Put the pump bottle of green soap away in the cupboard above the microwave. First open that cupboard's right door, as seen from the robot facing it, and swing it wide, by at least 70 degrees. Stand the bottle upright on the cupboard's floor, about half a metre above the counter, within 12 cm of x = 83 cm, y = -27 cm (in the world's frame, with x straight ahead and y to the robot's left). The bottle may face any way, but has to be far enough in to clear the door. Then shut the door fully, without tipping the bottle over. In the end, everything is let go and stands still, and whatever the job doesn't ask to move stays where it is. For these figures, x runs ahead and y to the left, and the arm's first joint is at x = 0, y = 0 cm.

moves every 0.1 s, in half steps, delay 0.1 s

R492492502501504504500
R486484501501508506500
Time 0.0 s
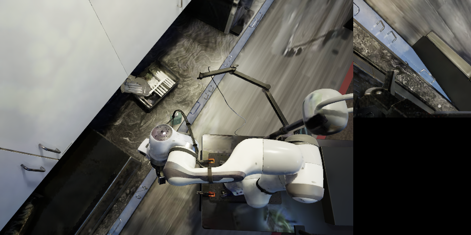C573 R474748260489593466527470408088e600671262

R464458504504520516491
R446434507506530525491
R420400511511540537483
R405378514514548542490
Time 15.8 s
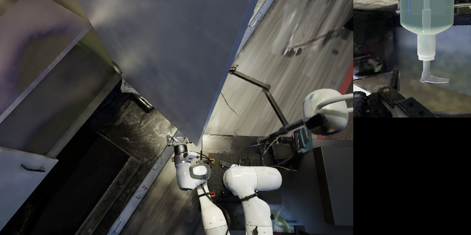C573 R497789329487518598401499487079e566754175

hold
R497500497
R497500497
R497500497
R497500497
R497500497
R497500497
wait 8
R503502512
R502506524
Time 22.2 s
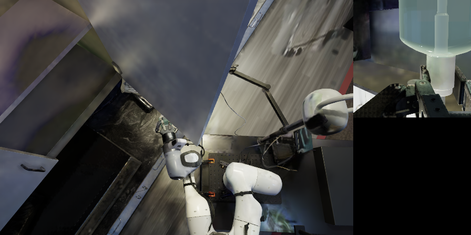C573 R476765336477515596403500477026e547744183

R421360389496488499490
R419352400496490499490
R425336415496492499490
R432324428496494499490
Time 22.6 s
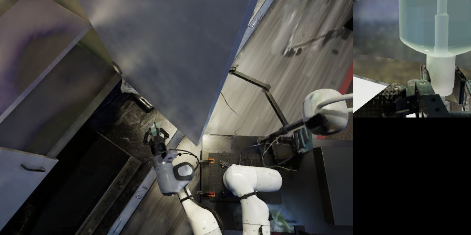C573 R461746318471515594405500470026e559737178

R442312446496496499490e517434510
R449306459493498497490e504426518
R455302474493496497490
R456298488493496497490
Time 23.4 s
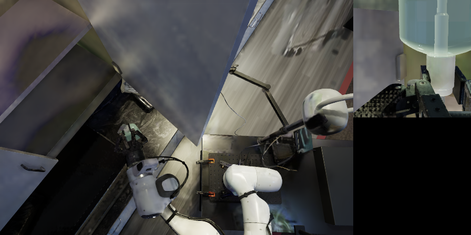C573 R442693306463513592407501462026e558719185

R406314538489460496490
R392322546491452496490
R384344556491452498490
R380366567493454497490
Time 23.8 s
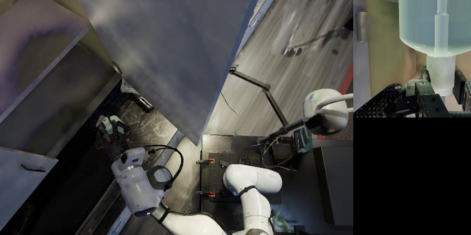C573 R427671308448516584415503447026e554702198

R389398569494462499490
R401418567496470501490
R430434553497480503490
R454444540499486504490
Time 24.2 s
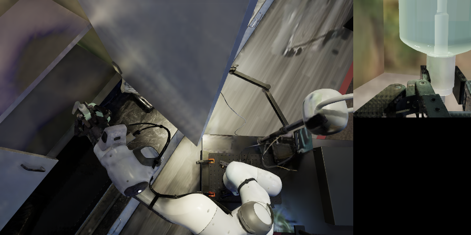C573 R413663315438519576423503436026e549690214

R477452524501490504490
R493458514503492503490
R503462512502494501490
R508466515
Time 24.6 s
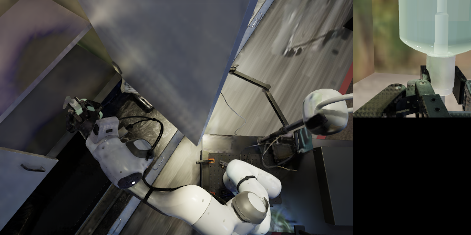C573 R407661317435519574425502434026e546688221

R510466518
R513468520
R513472520
R510480514
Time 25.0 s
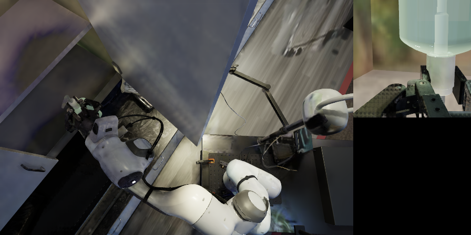C573 R408658318434518573426502433026e546687222

R506490507
hold
R499502494
R498504492
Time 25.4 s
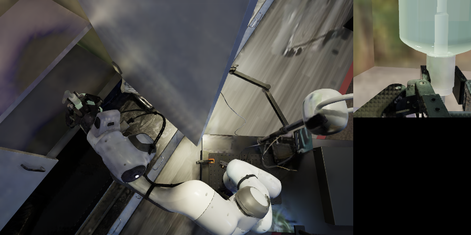C573 R409656320433518572427502432026e547686224

R498506492
R499506494
R499506496
R502504500
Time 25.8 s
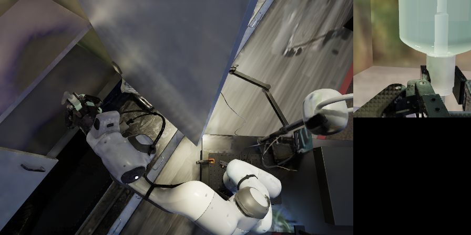C573 R408656319433518572427503432026e547686224

R502504501
R503504503
R503504505
R503502505
R503502503
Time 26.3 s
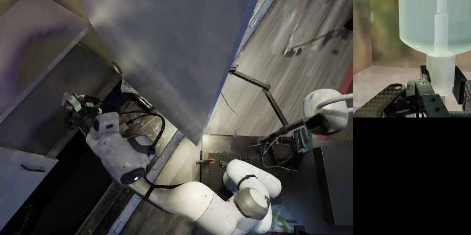C573 R408657319433518572427503432026e547686223

hold
hold
hold
R492498508
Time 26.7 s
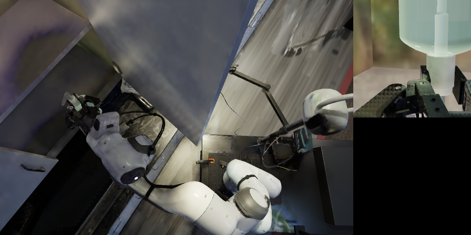C573 R408657319433518573427502432026e547687224

R481498515
R456498531
R430496543
R410494554
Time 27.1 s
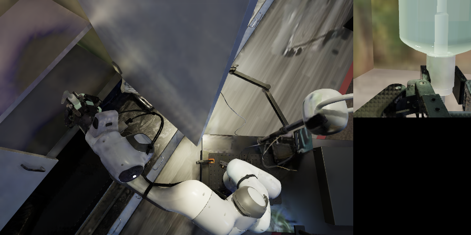C573 R406658321434518573426502432026e544687226

R403488560
R409484556
R413480547
R422482535
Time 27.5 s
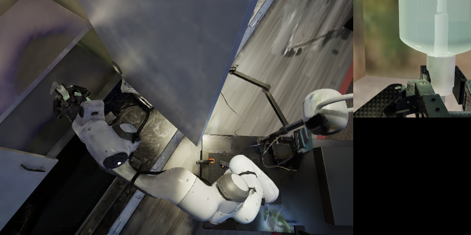C573 R393660332434518573426503433026e533692238

R430486525
R442490516498498500490
R453494509
R467494501498498499490
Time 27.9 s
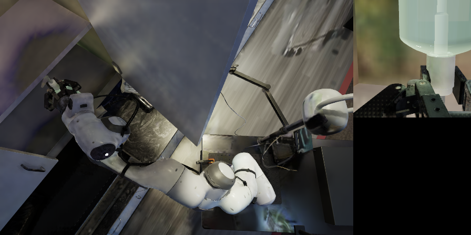C573 R385662337435519573426503433026e526697246

R478494495
R488494491
R491500490
R494500491
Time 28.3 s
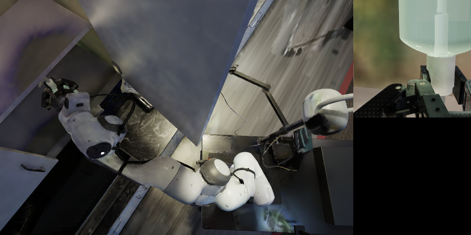C573 R383663338435519573426503433026e523700249

R494498491e492510500
R494498491e492510500
R494498491
R493498489
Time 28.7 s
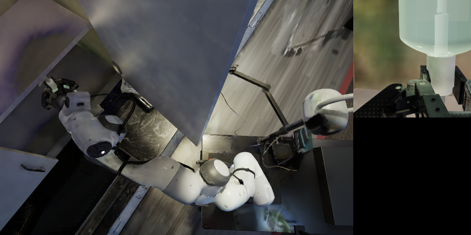C573 R383663338434519573426502433026e522700249

R495498489
R496498491
R499498494
hold
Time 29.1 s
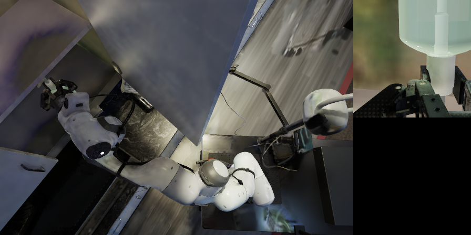C573 R382663337434519572426502432026e522701249

hold
hold
hold
hold
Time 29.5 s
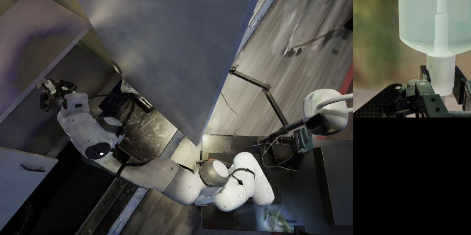C573 R382663336434520572426502432026e522701249

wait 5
R500494502500500500514
R500492502
R500492500500500500540
R500496498498500500540
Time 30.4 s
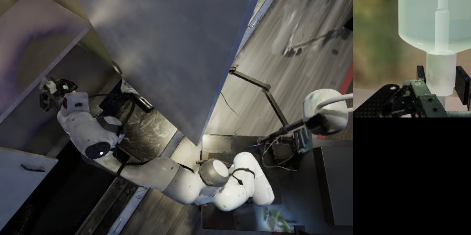C573 R382662337434520573426502433043e522701250

R497500497498500500532
R497502495498498500523
R497504495498498500513
R497504497
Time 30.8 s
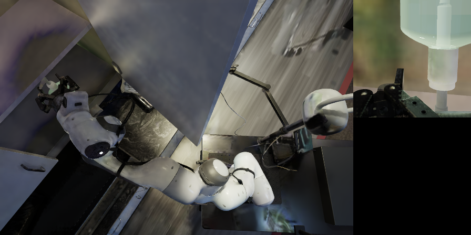C573 R382662337434520573426503433074e522701250

R497504497
R497504497
R497504497
hold
hold
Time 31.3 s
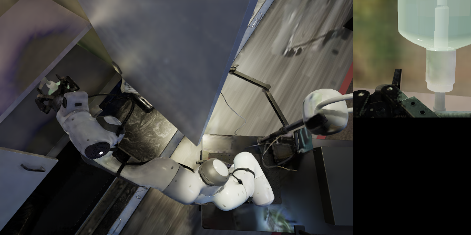C573 R382662337434520572426502432075e522701250

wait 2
R512498491
R523498482
R550498459
R574500439500502500500
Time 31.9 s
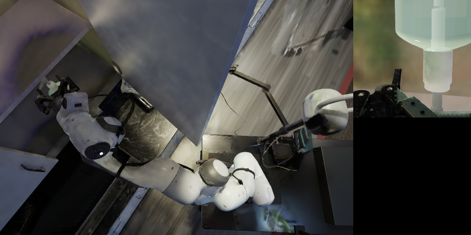C573 R383662335434520572427502432075e524699246

R600504425
R617514419498502499500
R629522420496502501500
R637528427e620464365
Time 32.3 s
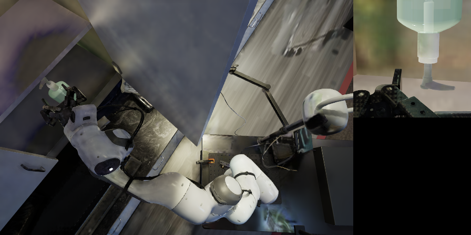C573 R395658322434519573426502433075e534694231

R647530426496504501460e627478367
R654528423498504500460
R669520417500506502460
R681514414501506504460
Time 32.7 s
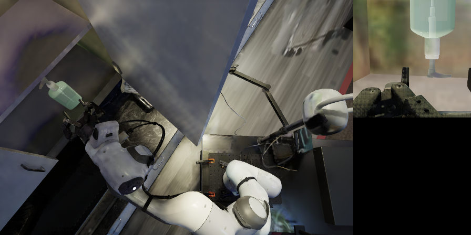C573 R413660309434522572426501433051e552690213

R691510412503508503460
R698510414503508505460
R704510417503508503469
R709512420501508504479
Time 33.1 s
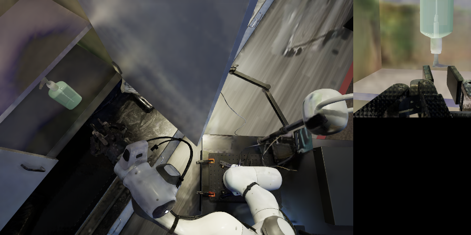C573 R436660294434521572426501432011e573694199

R714512423500506502489
R714512425498502500500
R716514431496498501500
R713516435496492499500
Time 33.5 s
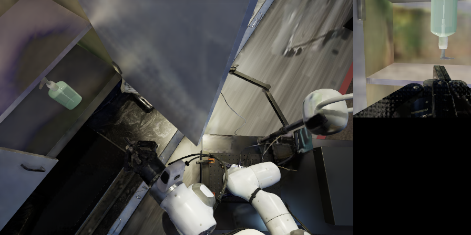C573 R462658281434521572427501432000e596704190

R713520446493484497500
R713522454491476496500
R710524475488466493500
R706528493485460489500
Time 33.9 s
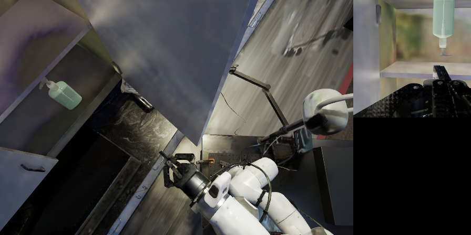C573 R488657272428524566433502426000e619714190

R695530524487458487500
R684532547486458485500e654558620
R652532571488464484500e622536617
R622534582490466484500
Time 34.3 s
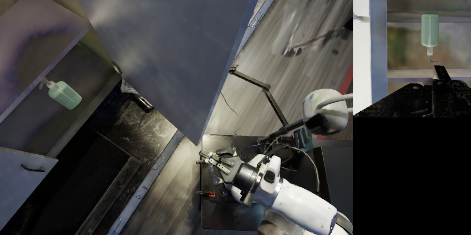C573 R517657273418531548449501414000e641724201

R575532591490470484500
R541528595492474483500
R499522601492476483500
R466518609493476481500
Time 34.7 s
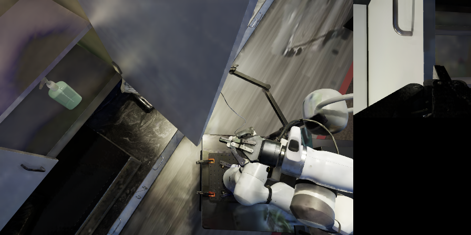C573 R531659284413537533464500407000e652724215

R442516602493478481500
R428514595493478481500
R433512573494484485500
R446508558495488489500
